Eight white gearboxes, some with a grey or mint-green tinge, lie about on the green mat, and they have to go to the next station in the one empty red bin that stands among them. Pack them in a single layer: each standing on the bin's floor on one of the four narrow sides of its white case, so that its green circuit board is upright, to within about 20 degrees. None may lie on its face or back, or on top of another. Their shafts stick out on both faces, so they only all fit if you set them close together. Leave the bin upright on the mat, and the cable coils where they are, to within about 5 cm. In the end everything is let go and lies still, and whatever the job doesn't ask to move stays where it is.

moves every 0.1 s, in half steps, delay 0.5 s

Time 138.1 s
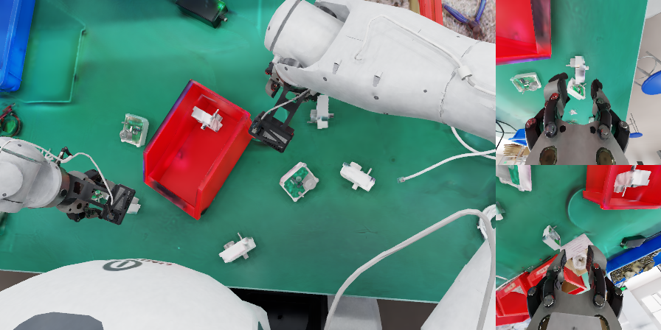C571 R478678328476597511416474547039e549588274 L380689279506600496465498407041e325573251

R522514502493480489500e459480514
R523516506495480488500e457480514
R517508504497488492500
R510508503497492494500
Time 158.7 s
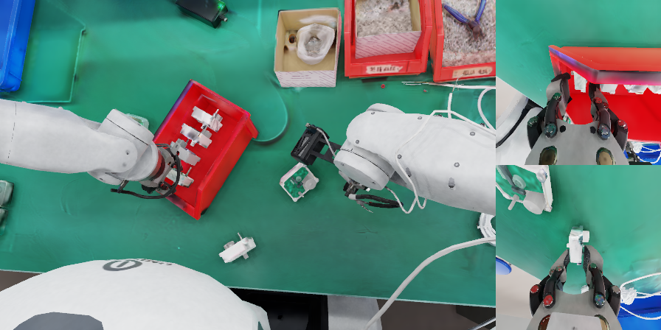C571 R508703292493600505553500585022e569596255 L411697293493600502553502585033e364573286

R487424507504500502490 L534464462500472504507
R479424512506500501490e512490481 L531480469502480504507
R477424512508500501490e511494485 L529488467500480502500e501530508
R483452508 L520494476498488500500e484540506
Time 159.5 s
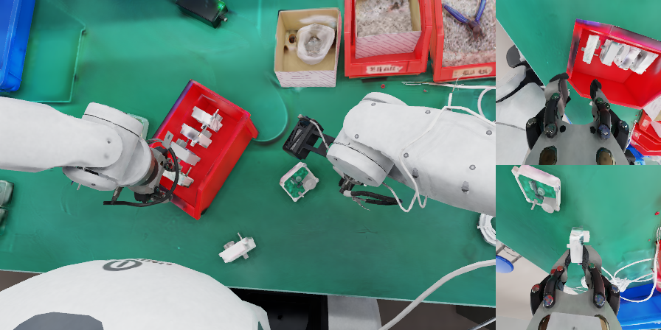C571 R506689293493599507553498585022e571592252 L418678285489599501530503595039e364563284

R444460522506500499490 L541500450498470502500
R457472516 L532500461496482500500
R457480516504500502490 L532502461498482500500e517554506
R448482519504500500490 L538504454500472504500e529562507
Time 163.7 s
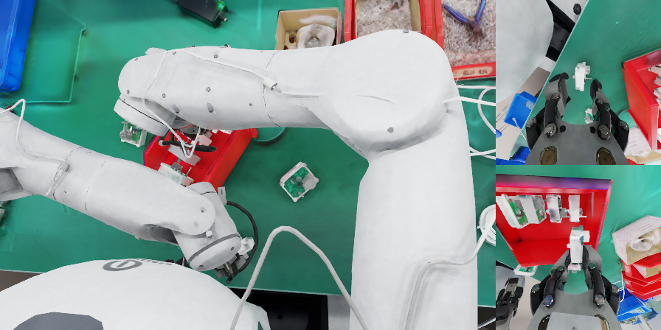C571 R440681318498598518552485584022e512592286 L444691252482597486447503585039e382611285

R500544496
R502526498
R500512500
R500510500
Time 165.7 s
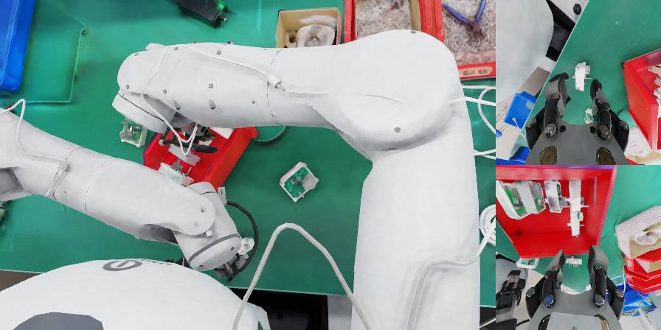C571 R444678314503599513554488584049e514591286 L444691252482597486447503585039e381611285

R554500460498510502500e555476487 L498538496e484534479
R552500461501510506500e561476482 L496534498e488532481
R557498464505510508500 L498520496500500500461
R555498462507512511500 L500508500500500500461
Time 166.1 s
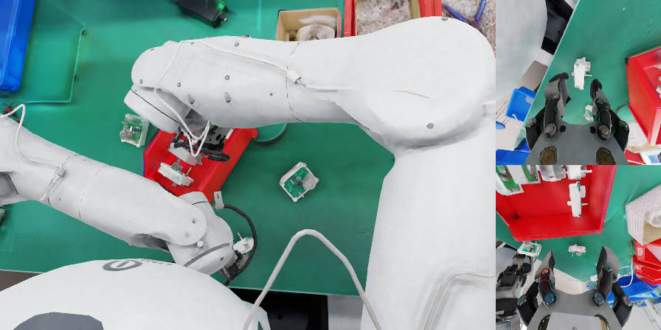C571 R454676307508600504559492580085e521587286 L446695253491599493447501585039e379614284

R554500460512510515500 L500502500500500500474
R554500460514510517500 L502502500500500500480
R548514461514510521500 L500476502500506502480
R543526466516510523500 L500448504499514506480
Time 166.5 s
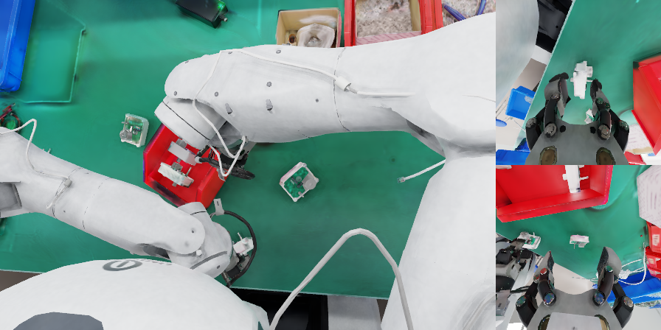C571 R464676300505600503565495575088e533584282 L445702253495600496448501585033e376619280

R529532473510508517500 L501430512497524508490
R514530482505506512500 L500426522497532510490
R503518494503504506500 L502450520501522508490
R505518491503502506500 L501452528501522506490
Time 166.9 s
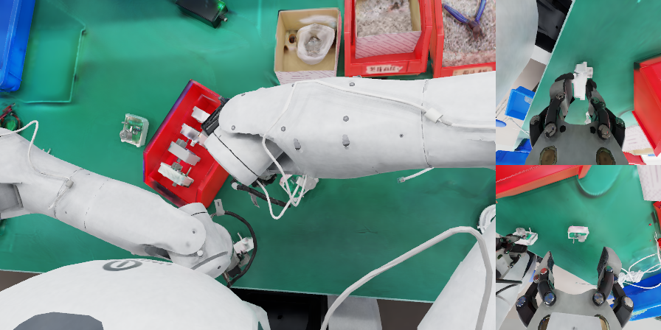C571 R475677293494599512571496570088e550585274 L445702252494600495448501585021e376618281

R504520496507502507500 L491444533497528508490
R507520491503504506500 L495454535500520504490e508442517
R503520494e507520491 L492460543502522502490
R502522498 L485458552500532502490
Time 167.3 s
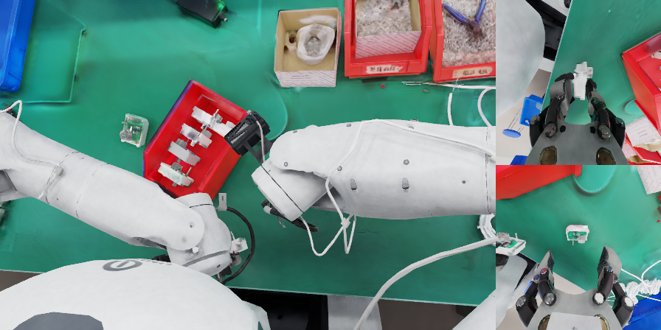C571 R479682290484596521575499566088e561590265 L444690254485599494462500593021e380610285

R500518498 L490466545500522502490
R500520500 L489472549502520500490
R498526500 L482472560502528498490
R500524498 L479472570505530493490
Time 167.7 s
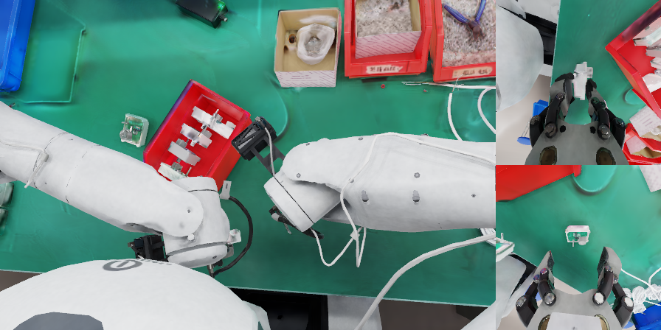C571 R480685289480595524576500565088e563593262 L442680259479598495481501598021e382600289

R500518498 L481476568507530491490
R500516500 L481482568509530489490
R500516500 L481486568509528487490e446452487
R500516500 L476490567511528485490e444452483
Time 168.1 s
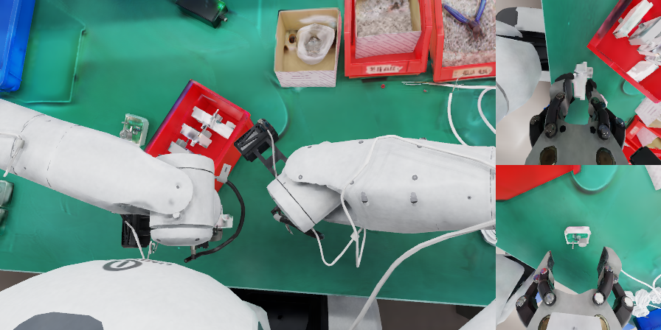C571 R480689289480595524577500564088e563596262 L439675268478598498498502600021e379593290

R500516500 L475490569515528484490
R500510498 L482494538509516491490
R500508498 L487496531507514493490
R500510500 L490496537509520489490e464482483
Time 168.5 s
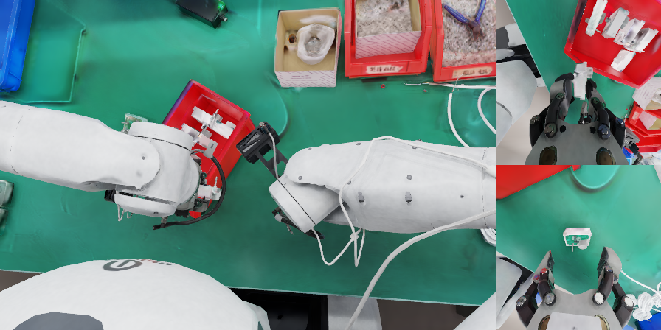C571 R480692289480595524577500564088e562597263 L435671281486599506520497598021e370586288

R500510500 L484496542511516489490e460482480
R500506498 L488496523508508495490
Re502512496 L492498517506508495490
Re502510496 L494498521505512493490
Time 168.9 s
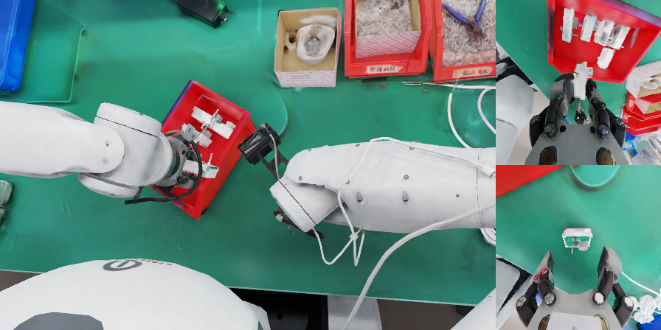C571 R480694289480595524577500564088e562599263 L432670292496599515535487593021e360580285

L490498521506508495490
L494498517506506495490
L497498512504506496490
L495498513504506496490
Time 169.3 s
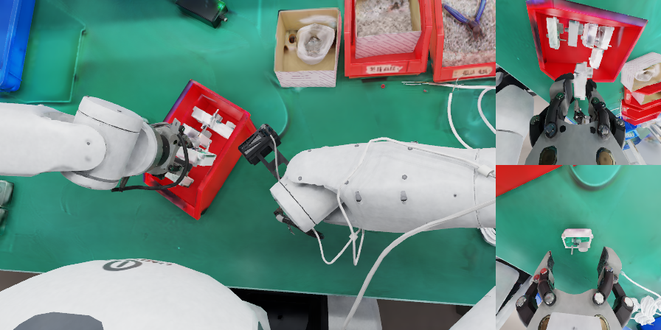C571 R479696290480595524576500564088e561599264 L430670298504598521543480588021e354579282

L495498513504506496490
L493500513504506498490
L497500506
hold
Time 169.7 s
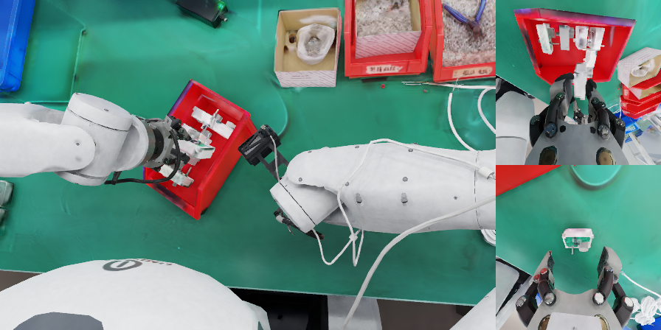C571 R479696289480595524577500564088e562600263 L429670302509597524547475585021e350579280

hold
hold
hold
R497520506 L502522502493498509490
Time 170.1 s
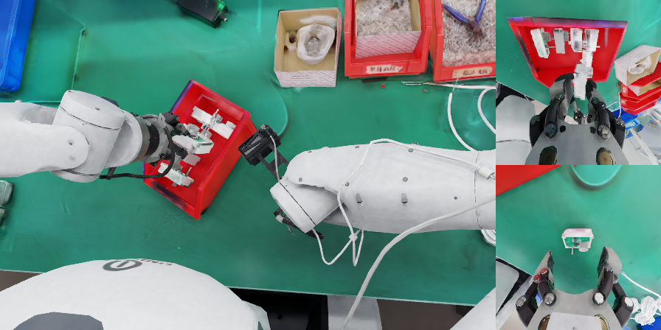C571 R479696289480595524577500564088e562600263 L428670305512596526550471582021e348579279

R493538511500500502500 L504546504486494518490
R489546511 L510556503486496518490
R489546509498500502500 L514556503487500515490
R489540507 L512556499491500511490
R493536507 L508558499495500507490
R494522503500500500486 L502560500e515544505
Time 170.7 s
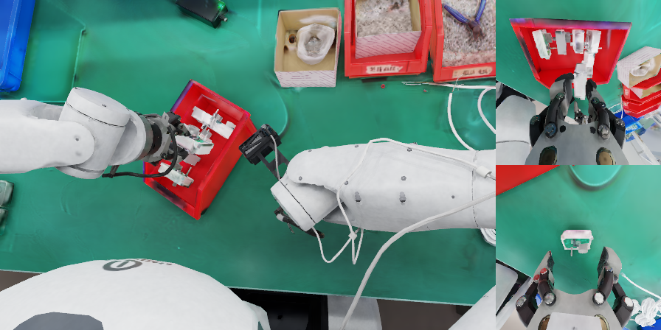C571 R479699291479595524577500564088e560602264 L428674305506598521550479584021e352580281

R496510500500500500486 L500558500e508546499
R496502500500500500460 L502558496
R498502500500500500460 L502558498
R498502500500500500460e502508496 L502542504
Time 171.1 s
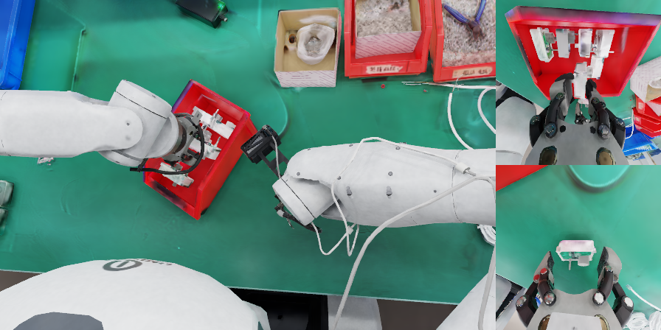C571 R477707293479595523577501564088e558606265 L430685305498599515551488585021e362586286

R498502500500500500460e501508494 L505526510
R498490500505496508460 L507512511
R496480500510490515490 L505508508
R500482498514486521490 L504506504500500500514
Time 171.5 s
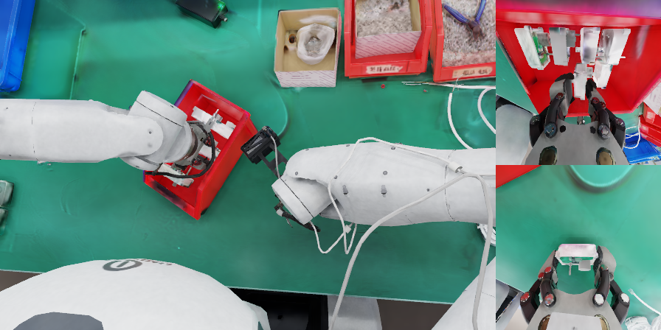C571 R477709293479595523577501564071e557608265 L431697305498599515551488585021e364593286

R500486500518484524490 L502504502500500500513
R504492496519484526490 L502478500500500500511
R503494494517482526490 L500454500
R505498493514486521490 L502432504
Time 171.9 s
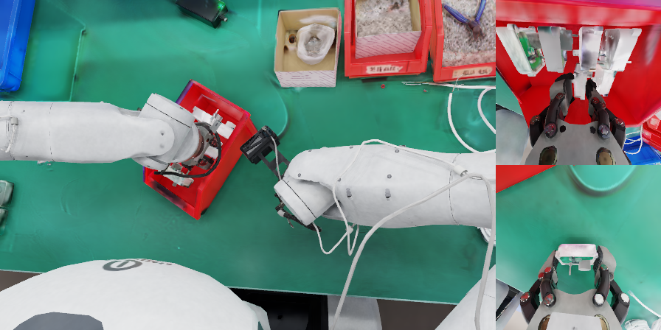C571 R476707293475593525575503566071e559608263 L431700306498599514551489585021e366596286

R506500497514488519490 L502424504
R502500498512488517490 L503426506e477470494
R506502497514488519490 L489436511500510498511e469474489
R502500498516484524490 L477446514498520498511
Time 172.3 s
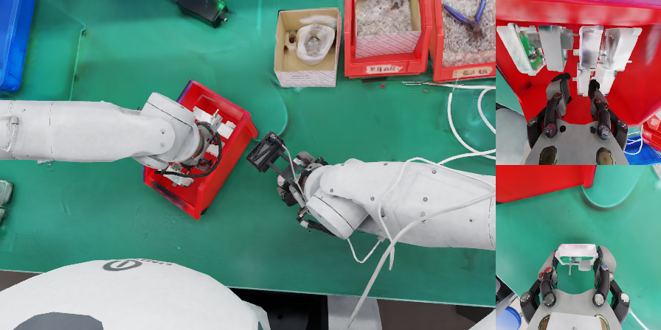C571 R475704293452581533563507577071e567607255 L431697306497599514551489585032e366594286

R506506495516484524490 L460466524498528500523
R506506499518484524490 L452482527496532500518
R506508497518482524490e497524490 L444492526492532501526
R506510495518482524490e491530495 L444494528492532501518e468474481
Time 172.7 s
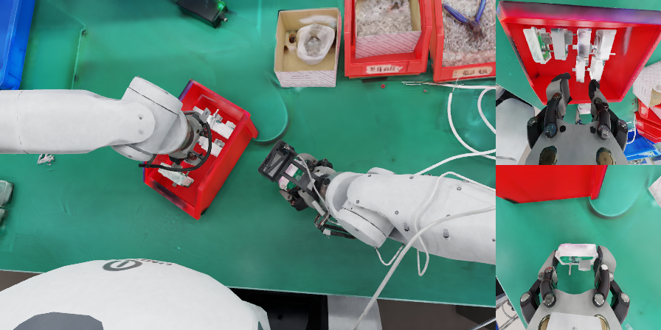C571 R475703293439571535556506583071e570607250 L431685306498599514552490585034e362588286

R504512498512488517490 L444498526494532501511e491438491
R502516498507494509490 L440496528494534503500
R498510500507494509490 L437496530494534505500
R498512500505494510490 L439498530494532503500
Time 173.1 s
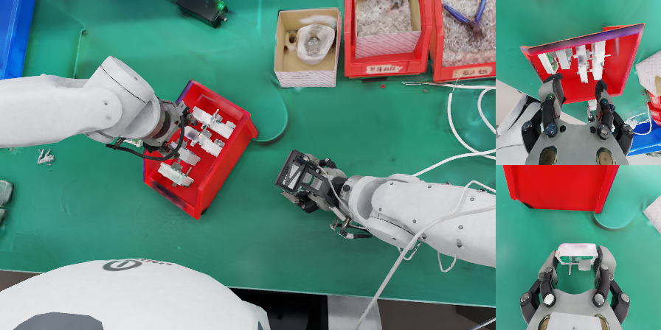C571 R474702293423553535543504590071e571609247 L423679310500599510570492571061e354583282

R498508500502496504490 L440500528494532501500e512450497
R498504500 L440500528494534501500e522446502
L437502530496536504500
L439506530494534505500
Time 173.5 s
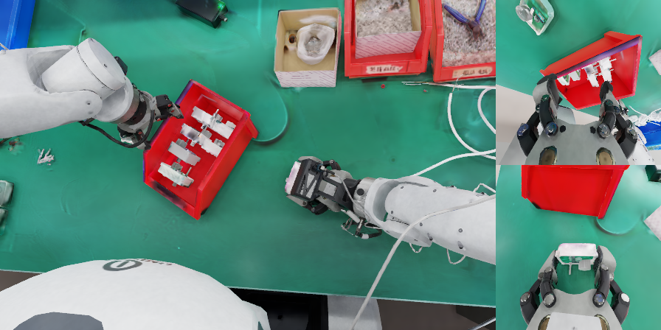C571 R475704292414540532535500594071e569613247 L411679316502600504588496548075e351574280

L444512526494534503500
L446516527494534503500
L448526523494534503500
L454534521494534503500
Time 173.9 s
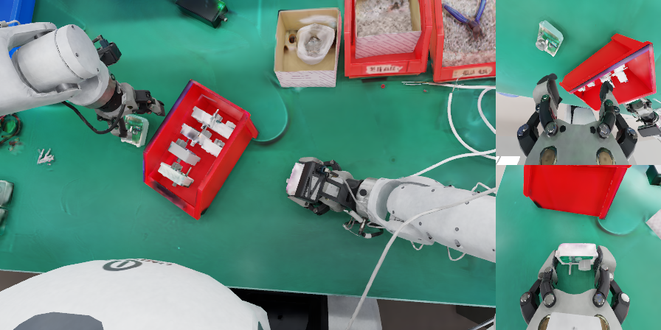C571 R475706292413538531534500594071e568615248 L401679320503600499596497527075e353567279

L471524509496518502500
L483524508496516502500
L487530507496522500500
L484532506496520500500e507530509
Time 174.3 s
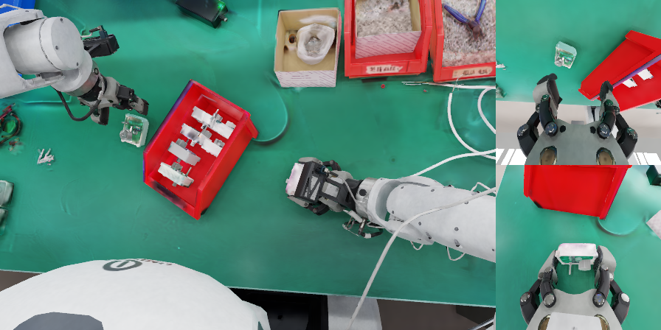C571 R475705292413538531533500594071e568615248 L390682325501600494600499501075e356566281

L488520501496510500500
L498516502498508498500
L498516502498512500500
L500516500498512500500
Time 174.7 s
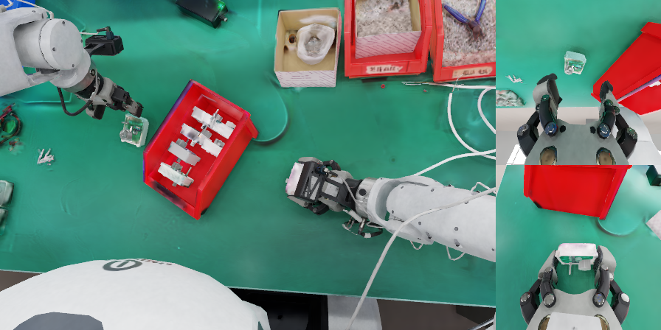C571 R475705292413538531533500594071e568615248 L385687327499600491599500484075e359569283

L498514500498508500500
L498514502498508500500
L498514502498508500500
L498514500498508500500
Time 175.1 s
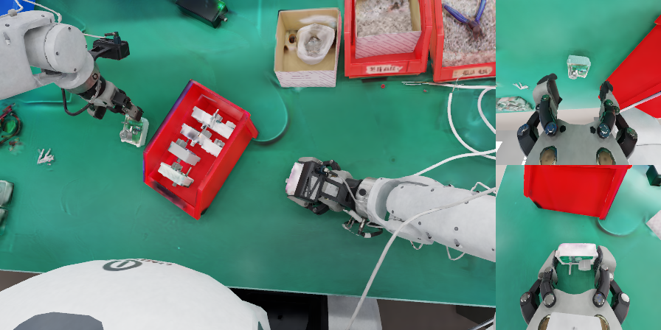C571 R475705292413538531533500594071e568615248 L382692328497599488596500473075e360573284

L498510500500506500500
L500504500
hold
hold
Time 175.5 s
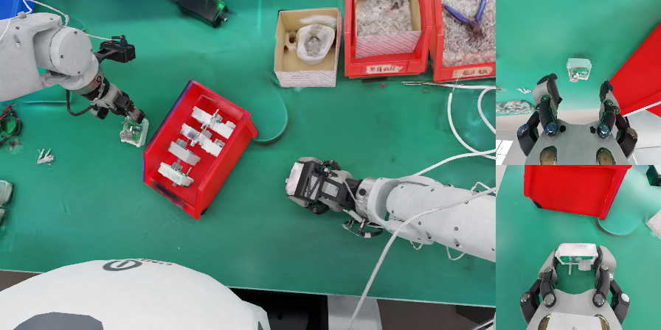C571 R475705292413538531533500594071e568615248 L382695328497599487595499468075e361575285

hold
hold
R500500500500500500514 L500520498498502500500
R500502500500500500514 L498540496
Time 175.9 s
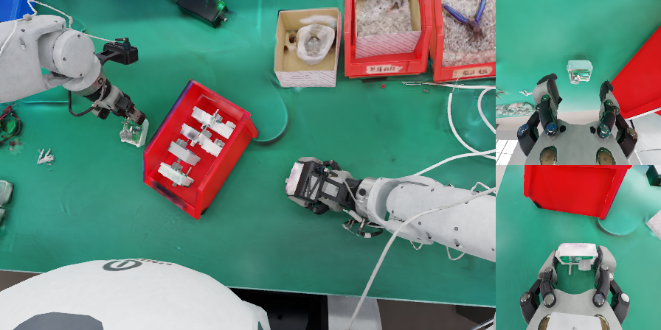C571 R475705292413538531533500594071e568615248 L382696328496599487594499465075e362577286

R521492492500500500513 L497552492496500500500
R541482486 L497552492
R549480485502498496494 L499546492
R543478486503492494494 L501540494
R523482492507482485479 L502524496498500500487
R510486499510476479482 L502510498500500500487
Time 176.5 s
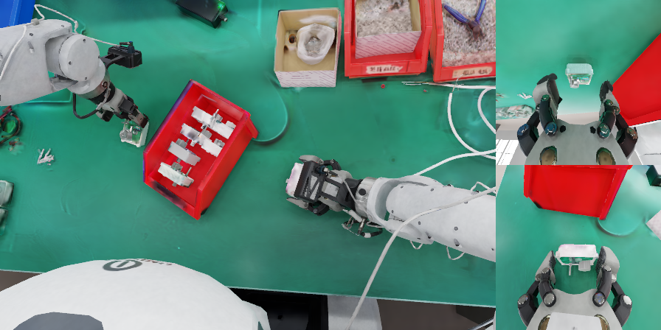C571 R475705292413538531533500594082e568614248 L382701327496599486593499464075e363580286

R500480504512474479475 L502504500500500498460e492508497
R502482504512474479484 L500502500500500500460e492508497
R500482502512472479484 L500502500500498500460
R500482502512472479491 L500502500500500500460
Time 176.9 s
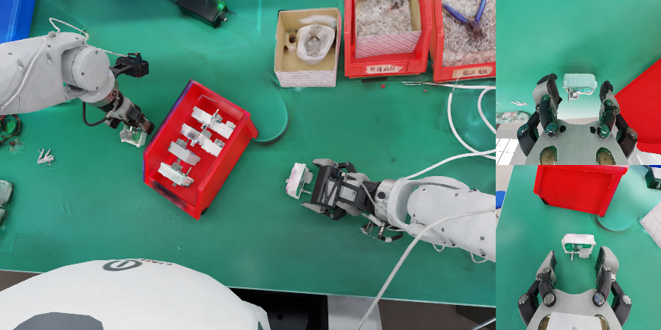C571 R484701288413543525526496597073e573608243 L381710326496599485593499465071e365587287

R500482504512474479495e502486502 L500490500510500495460
R498482502512474479500e500488502 L502478500519500492490
R496480504514474479500 L500474500529500489490
R496482504514472479500 L502476502535500486490
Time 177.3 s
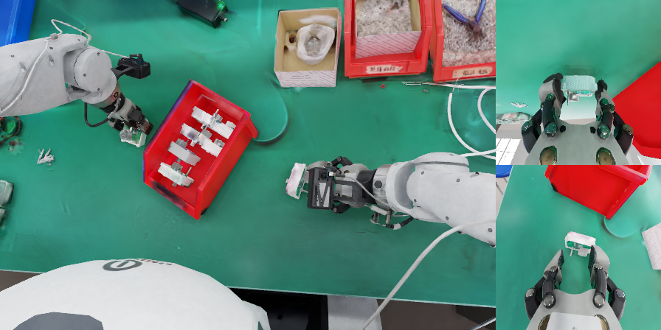C571 R483698288416553513507487599047e574604244 L381710326496599485593499464057e364587287

R494480505512472479500 L500480496535500486490
R496482504512472479500 L502482496535500486490
R494482505512472479500 L504484496535500486490
R492484505512472479500 L502486496535500486490e439508452
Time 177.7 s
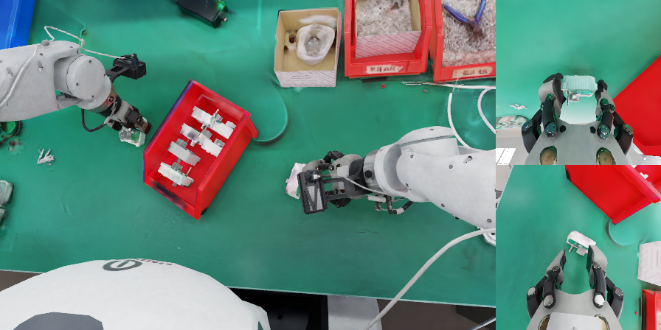C571 R484695288426567501482479596041e573600246 L381708327501600499593499464057e357583284

R490484505512470479500 L502488496535500485490e441518450
R491484507512470479500 L501492494535498485490
R489486507512472479500 L501494494535498486490
R489490507512472479500 L499496492535500486490
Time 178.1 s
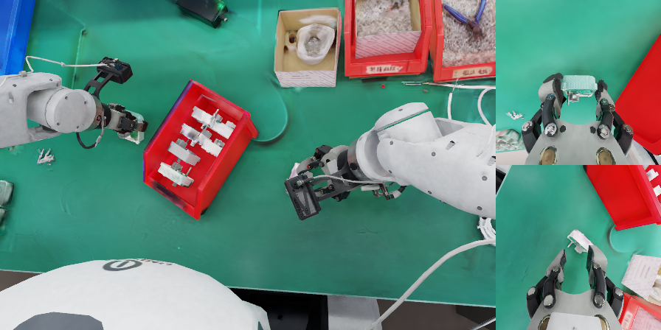C571 R483693288437577494462476589041e572597250 L381705327509597522593499464057e347579277

R487494507512472479500 L497500490535500486490
R485496510512472479500e451462555 L497502490533500487490
R485500508512470479500e441456558 L497504492533500487490
R489502509512470477500 L498504496535498486490
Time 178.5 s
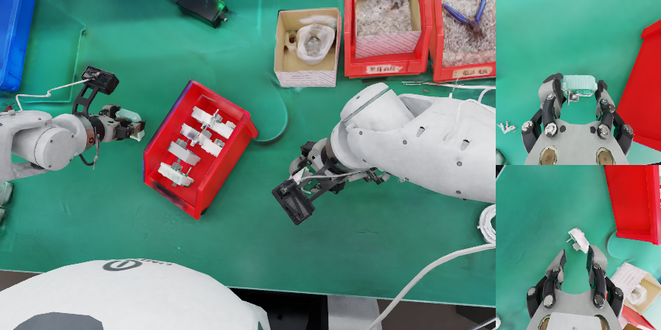C571 R482690289452587488441477577041e568594257 L382702328519586547593500464057e337582269

R495502507507484485500 L495506494520498494490e492536483
R494504505507486487500 L495512494508500497490e495524488
R494508505508480483500e441458536 L498504504510500497490
R492506503507482487500e437450536 L498506502508500497490
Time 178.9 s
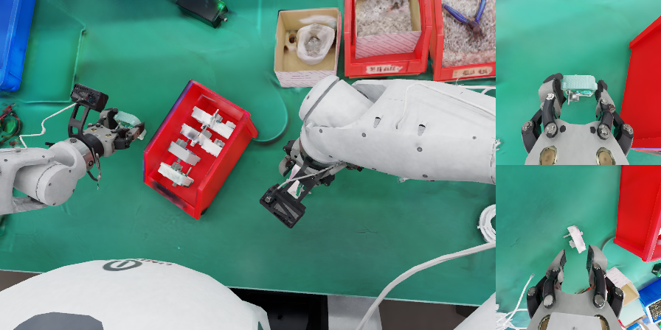C571 R479689290470595488421483560041e559588267 L382701328529566570593499463057e332589263

R500506504508482483500 L500506502508500497490
R502512504510478481500 L500506504510500497490
R496510498507482485500 L502508500508500499490
R500506500501492494500e463474512 L500504500
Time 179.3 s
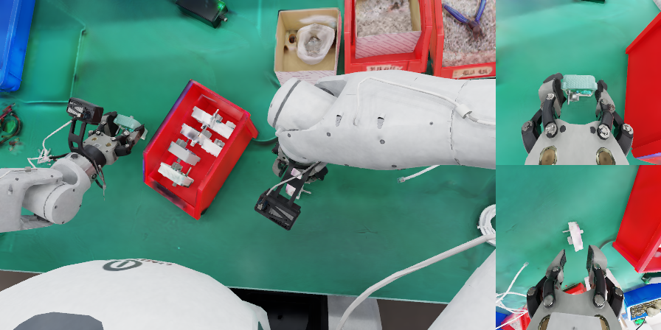C571 R478690291481598490414488549041e552584273 L382702327530557576593499464057e331595261

Re477476506
R506500503 L501498506
L501498506
L500498504
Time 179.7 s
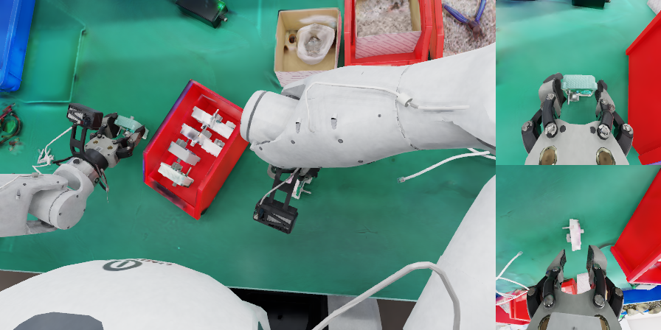C571 R477691292493600494407496536041e541578279 L382703327531552580593500464057e332598261

hold
hold
hold
hold
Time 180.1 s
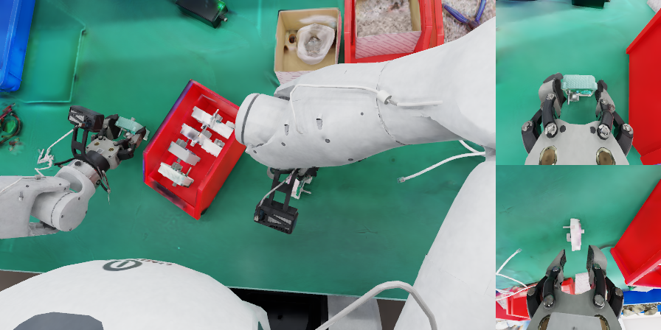C571 R477692292495600494406497533041e537575280 L382704327531551580593500464057e332599261

hold
R500524498500502498500 L500500500500500500516
R501546494 L500502500500500500516
R501556490 L492488481500500500514
R501552492e463516516 L486474461
R500532496500500498460e463498512 L482470458498506502495
R506512497500500496460 L486470465496514504494
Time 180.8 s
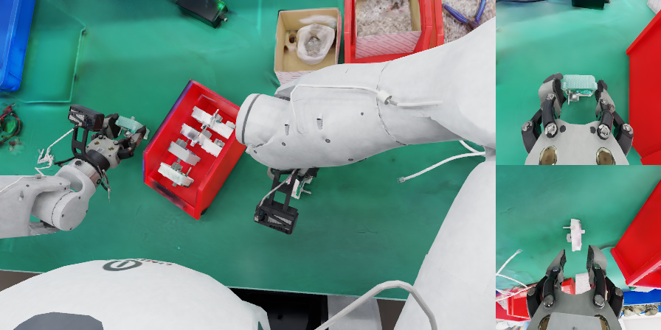C571 R477693292495600494406497534041e536576280 L382703327531551580593500464057e332599261

R500500504502500500473 L492474483495524509483
R500500504502500500480 L498478496493530513486
R500474502502492500480e488466497 L499478506495534515482
R498448502502484500480e489442493 L499476506495534515489e488466479
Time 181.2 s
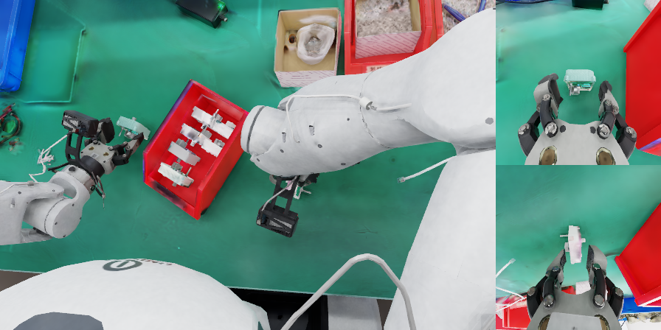C571 R477702290495600494406498535034e532580282 L380700322532551580593501462071e329596258

R492432505504470502490 L493478507496532517490e488470477
R488430505506462501490 L493476509496532517495
R478430504506460501490 L497478508495534515500
R470432505506460501490 L495478511495534515500
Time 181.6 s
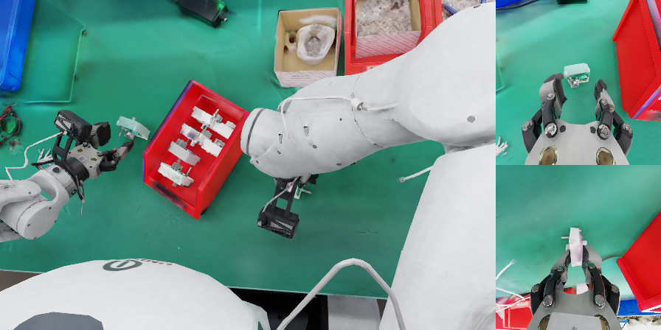C571 R477702290496600494406499534022e530578283 L379696318542557570583505445053e326588254

R460440506506460501490e456438484 L495480511494534517500
R450446505506460501490e448444485 L495480513496534517500
R446454507506460499490 L495482515495534515500
R440460508506460501490 L493484515494534517500e514484521
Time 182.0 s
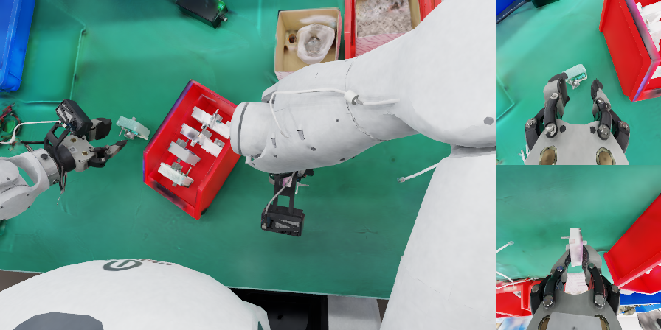C571 R474688291496600495401497510022e527565280 L379692318553566553563511423041e324581252

R435466509506460501490 L494486517496534517500e516488524
R432472507504460502490 L494486521495534515500
R431478509504460502490 L494494519493534515500
R431482509506460501490 L492496523496534517500
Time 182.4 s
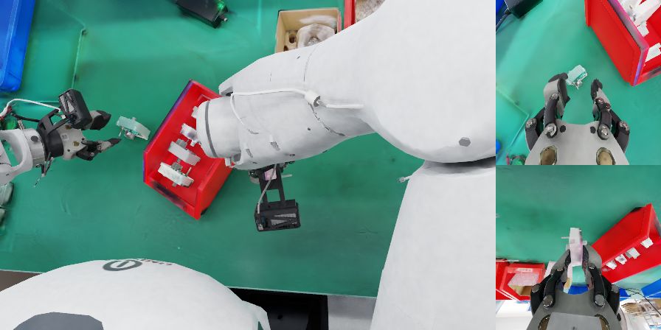C571 R466677291497600497402496481022e519555278 L379689319556574536541513410041e326576255

R430488507506460501490 L494500521496534517500
R430490507506460501490 L494502519494534517500
R458494504504478502490e480512504 L497502510495520511500
R462496504502480502490e487516507 L499504510497518508500
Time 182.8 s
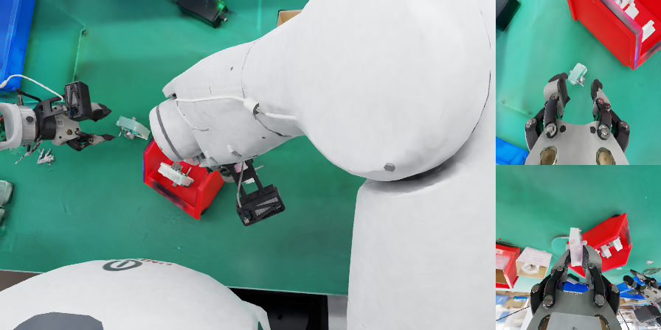C571 R453672292496600499411496454022e509552276 L378687322554582518515512402041e331573261

R458500502500476502490 L499506506495522509500
R454500503502476502490 L499506510495522509500
R474500501502488500490 L499504506497512506500
R480500500502490500490 L500504502499508506500
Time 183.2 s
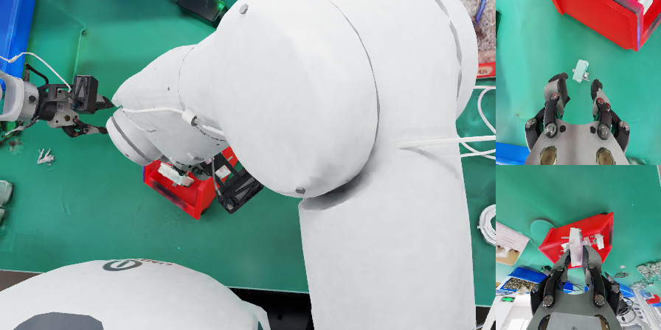C571 R441670294495600502424497435022e500552276 L377687325549587505494509401041e338572269

R478500500500488500490e501520510 L502504500498510504500
R476500498500488500490e503524514 L504506500496510504500
R478500498500492502490 L502506498496508504500
R484500498500492502490 L502504498498508504500
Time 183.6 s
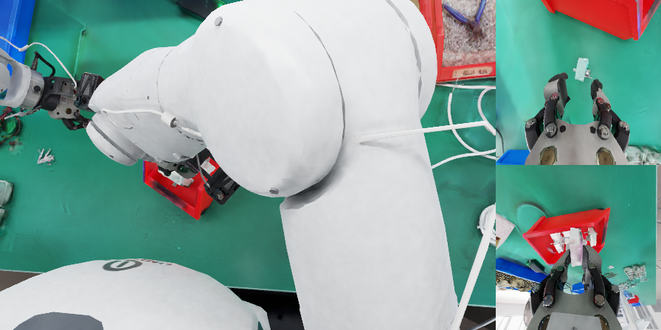C571 R434670295493600502434497425022e496554276 L377688327544590496480506402041e343573274

R486500497500492502490 L500504500498508504500
R486500499500492500490 L500504500498506504500
R484500500500492500490e503520510 L500504498498506502500
R488500499500494500490e509522513 L500504496e519496512
